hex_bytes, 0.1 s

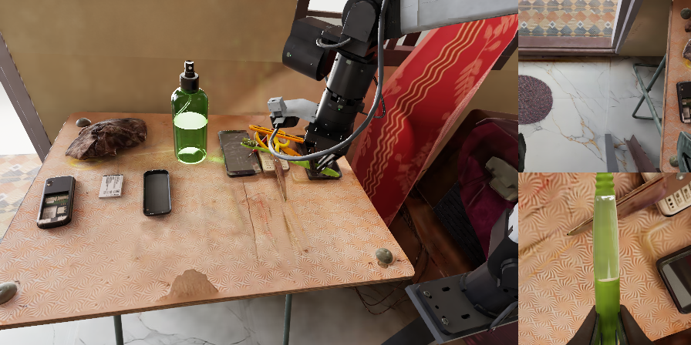R 147 316 376, -2 100 -1, 32 2 95, 12. L -488 94 243, -11 89 45, 96 -1 26, 98. Camera 402, 9 68 73, 99 -14 0

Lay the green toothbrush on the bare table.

7967618118097E479FFFF800800800800800800000
